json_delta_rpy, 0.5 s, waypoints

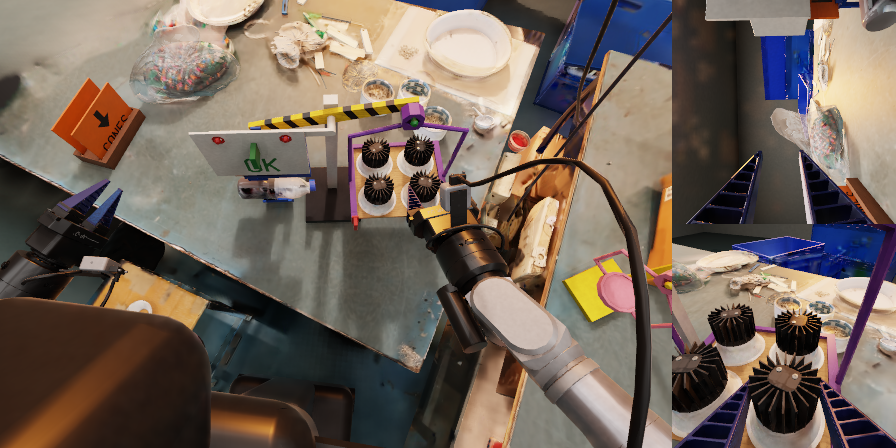R 464 -309 174, 89 32 -32, 35 -94 4, 59. L 367 273 219, 91 -42 -1, -1 0 -100, 36. Camera 146 -165 762, 35 4 -94, 11 -99 0

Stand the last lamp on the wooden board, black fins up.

{"right": {"position": {"x": 0.7, "y": 2.1, "z": -3.4}, "rotation": {"roll": 0.6, "pitch": 0.1, "yaw": 0.1}, "grip": 0.70}, "left": {"position": {"x": 0.1, "y": 0.1, "z": -0.1}, "rotation": {"roll": 0.0, "pitch": 0.0, "yaw": 0.1}}}
